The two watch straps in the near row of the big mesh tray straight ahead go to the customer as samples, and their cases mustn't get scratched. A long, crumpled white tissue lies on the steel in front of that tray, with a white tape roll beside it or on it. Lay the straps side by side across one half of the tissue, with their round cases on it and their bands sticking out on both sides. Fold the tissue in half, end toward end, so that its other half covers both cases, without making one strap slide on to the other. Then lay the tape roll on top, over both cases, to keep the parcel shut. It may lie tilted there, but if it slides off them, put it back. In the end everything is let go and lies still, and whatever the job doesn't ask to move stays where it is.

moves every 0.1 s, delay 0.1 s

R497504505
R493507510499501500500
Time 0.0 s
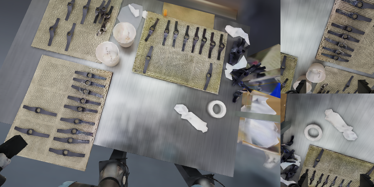C583 R609540208499587549400503492088 L442542236497588547400501491088

R484517524497502500500
R475527536496503501500
R464538551494505501500
R456547563493506501500
R449553571492507501500
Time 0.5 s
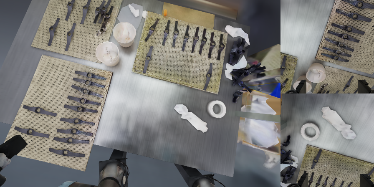C583 R604546216500589546400502494088 L442542236497588547400501491088

R445557575491507501500
R443558578491507501500
R442558579491507501500
R442559579491507501500
R442559579491507502500
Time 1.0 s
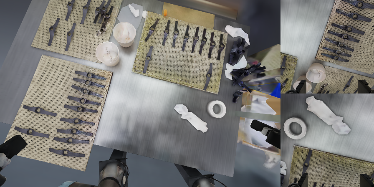C583 R589562239501593537400501501088 L442542236497588547400501491088

R442560579491507502500
R442560580491507502500
R442560580491507501500
R442560580491507501500
R442560580491507501500
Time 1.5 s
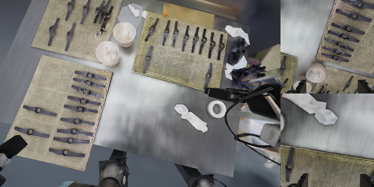C583 R572580263502596528400499509088 L442542236497588547400501491088

R443560579491507501500
R443561579491507501500
R443561579491507501500
R443561579491507501500
R443561579491507502500
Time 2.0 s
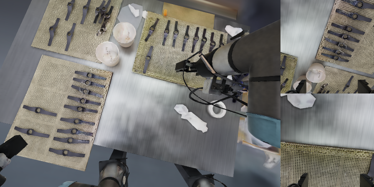C583 R554599290502598518401499517088 L442542236497588547400501491088

R443561578490507502500
R443561578490507502500
R442561578490507502500
R443561577491507501500
R447556571491507501500
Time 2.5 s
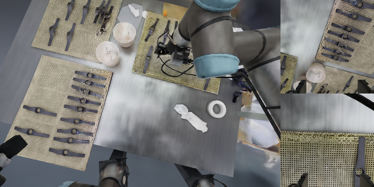C583 R537617314501600508403499524088 L442542236497588547400501491088

R460543551494505501500
R464541543498505502500
R475530527500503502500
R483521517501502502500
R490513508
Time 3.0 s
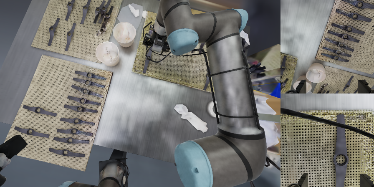C583 R526629329500600504404499529088 L442542236497588547400501491088

R495507503
R497504501
R498503500
hold
hold
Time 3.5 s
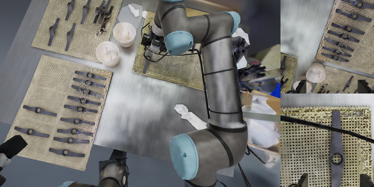C583 R525630330499600505404498529088 L442542236497588547400501491088

hold
hold
hold
R501498500
R501497500
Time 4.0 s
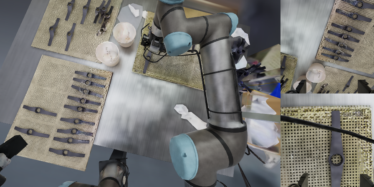C583 R525632330499600504404498529088 L442542236497588547400501491088

R501496501
R501496501
R501498501
hold
R501502500
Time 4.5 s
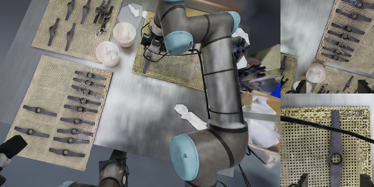C583 R525630330499600505404497529088 L442542236497588547400501491088

R501504500
R500504499
R500503499
R500502500
hold
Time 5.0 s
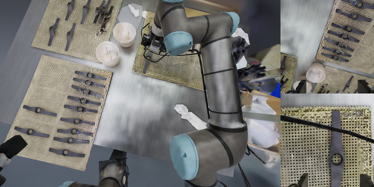C583 R525631330499600504404498529088 L442542236497588547400501491088

R500496501
R500497500
hold
hold
hold
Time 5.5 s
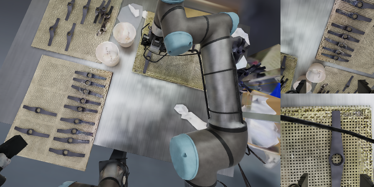C583 R525631330499600504404498529088 L442542236497588547400501491088

R500498500
R499498500
R499499500
hold
hold
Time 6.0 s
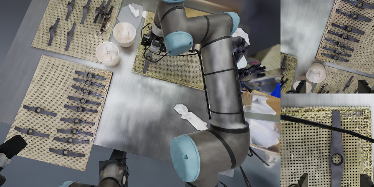C583 R525631330499600505404498529088 L442542236497588547400501491088

hold
R500502500
R500503500
R500503500
R500502500
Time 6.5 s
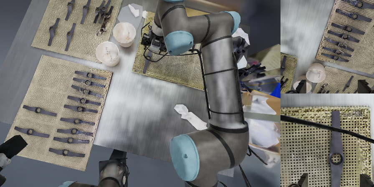C583 R525630330499600505404498529088 L442542236497588547400501491088

hold
hold
hold
hold
hold
R498506503503500499482
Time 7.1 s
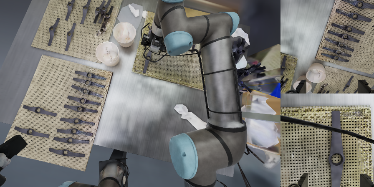C583 R525631330499600505404498529088 L442542236497588547400501491088

R497512506505500497482
R495519510509500495460
R493524513512499494460
R494526511510499495471
R495524508508499496477
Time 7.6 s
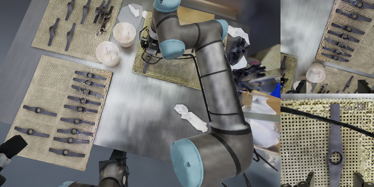C583 R524636332502599510404499529063 L442542236497588547400501491088

R497521505505500498490
R499518503
R499512502
R500507501
R500503501500500500460
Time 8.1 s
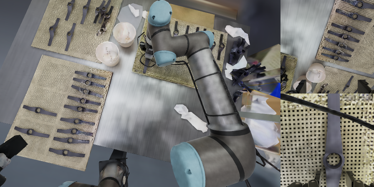C583 R523643334505599516404500529046 L442542236497588547400501491088

R500501500500500500460
R500500500500500500460
hold
R500500500500500500467
R500500500500500500475
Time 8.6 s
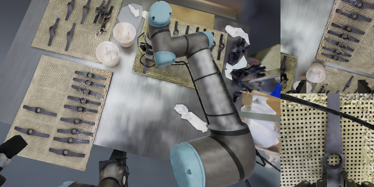C583 R523643334505599516404500529025 L442542236497588547400501491088

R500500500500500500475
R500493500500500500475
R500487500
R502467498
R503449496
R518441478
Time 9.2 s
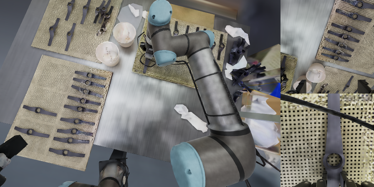C583 R523640334505599515404501529025 L442542236497588547400501491088

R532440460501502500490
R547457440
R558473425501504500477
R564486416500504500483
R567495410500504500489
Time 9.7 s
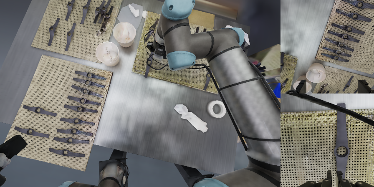C583 R535626319505599515405500531005 L442542236497588547400501491088

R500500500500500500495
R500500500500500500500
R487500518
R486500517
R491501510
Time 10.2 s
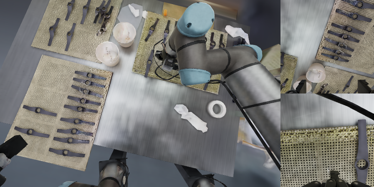C583 R540626313506599515405501532000 L442542236497588547400501491088

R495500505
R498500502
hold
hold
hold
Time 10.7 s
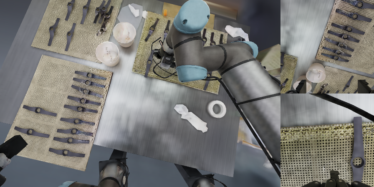C583 R539626314506599515405501531000 L442542236497588547400501491088

hold
R496501504499500500514
R492502507499499500506
R481506518497498501524
R470509527496497502524
R461512535495496502531
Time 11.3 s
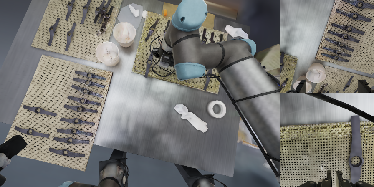C583 R537627316506599514405501531009 L442542236497588547400501491088

R455514539494495502535
R461513534495496502529
R467511527496497502524
R478508517497498501511
R487505509498499501506
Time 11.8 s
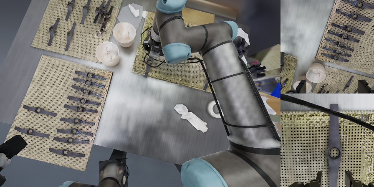C583 R525630327503600509404500527047 L442542236497588547400501491088

R493503504
R497502502
R498501501
hold
hold
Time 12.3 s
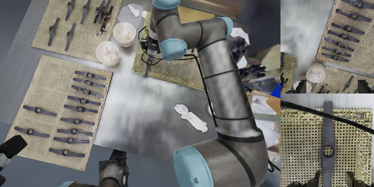C583 R523631328502600508404500527048 L442542236497588547400501491088

hold
hold
hold
R502506498
R503513497
R505521495
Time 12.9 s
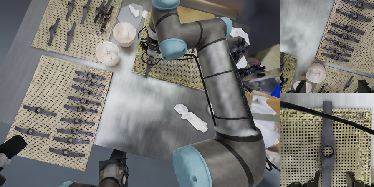C583 R523632328502600508404500527048 L442542236497588547400501491088

R506525495
R506526496
R505524497
R503521498
R502518499
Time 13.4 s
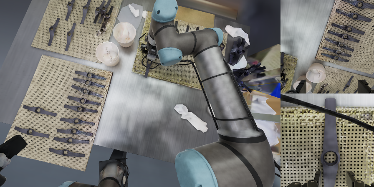C583 R524640327502600507404500527048 L442542236497588547400501491088

R502512500
R502506501
R502503501501500500460
R502501501500500500460
R501500500500500500460
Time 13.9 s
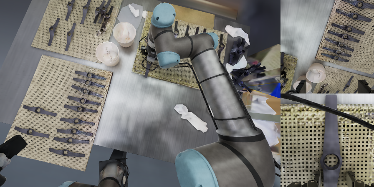C583 R524644327502600508404500527048 L442542236497588547400501491088

R501498501
R501498500500500500466
R501498501500500500474
R501499500500500500475
R500499500500500500475
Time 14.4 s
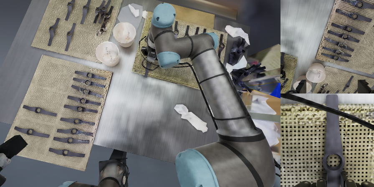C583 R525643327502600508404500527025 L442542236497588547400501491088

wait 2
R500493500
R500487500
R501469499
R502452498
R515444481
R528442465501502500490
R543457446
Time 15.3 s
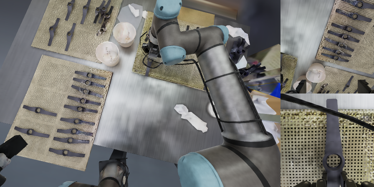C583 R526634325502600508404500527025 L442542236497588547400501491088

R554474432500504500490
R562488422500504500490
R566497416500504500490
R567502413500504500490
R568504412500504500490
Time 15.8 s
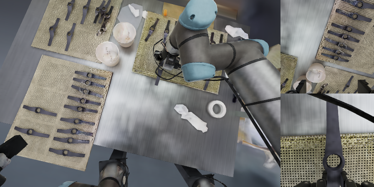C583 R541625306503600508405500530025 L442542236497588547400501491088

R568505412500504500490
R568506412500504500490
R568506412500504500490
R568506412500505500490
R568506412500505500490
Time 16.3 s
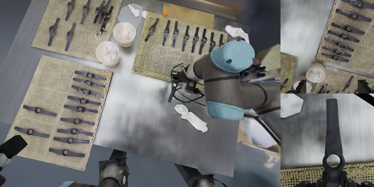C583 R564627277503600508406500534025 L442542236497588547400501491088

R568506412500505500490
R567506413500504500490
R567506413500504500490
R567506413500504500490
R567506413500504500490
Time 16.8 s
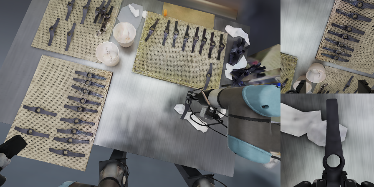C583 R584628251503600508408500539025 L442542236497588547400501491088

R567506413500504500490
R567506413500504500490
R562506419500504500490
R557505425500504500490
R545505440500503500490
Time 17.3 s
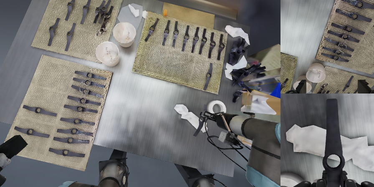C583 R603629228504600507409500542025 L442542236497588547400501491088

R534504454
R521503470
R512502482
R506502491
R503501495
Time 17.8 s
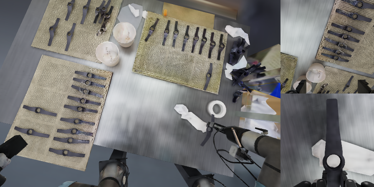C583 R612630215504600507410500544025 L442542236497588547400501491088

R501501498
hold
hold
R499500502
R499500502
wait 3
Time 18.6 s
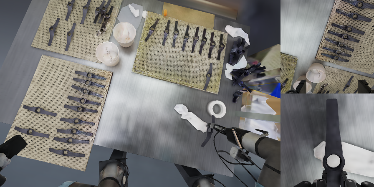C583 R613630214504600507410500544025 L442542236497588547400501491088

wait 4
R501507499
R501515498
R502527498
R502537497
R502536497
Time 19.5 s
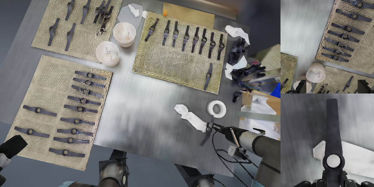C583 R613634214504600508410500544025 L442542236497588547400501491088

R501532498
R501522498
R500514498
R500507499500501500514
R500504499500501500510
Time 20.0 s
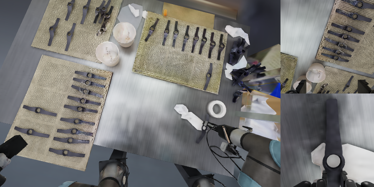C583 R613641214504600508410500544025 L442542236497588547400501491088

R500502499500501500510
R500501499500501500510
R500501499500500500507
hold
hold
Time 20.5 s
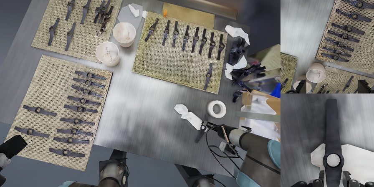C583 R613642214504600508411500545035 L442542236497588547400501491088

hold
R500494500
R500487500
R501470504
R502455510
R506453533500499501500
R509456554499498501500
